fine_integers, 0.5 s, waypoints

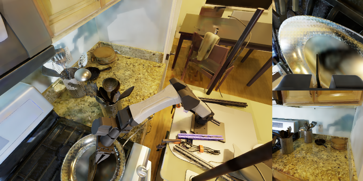R 451 414 82, 44 50 -75, -73 -30 -62, 5. Camera 242 491 704, 22 -63 -75, -94 -33 0
45071,41399,8201,-20797,12433,-1631,470

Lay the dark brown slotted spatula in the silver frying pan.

43770,40900,7635,-22129,12767,-2806,2136
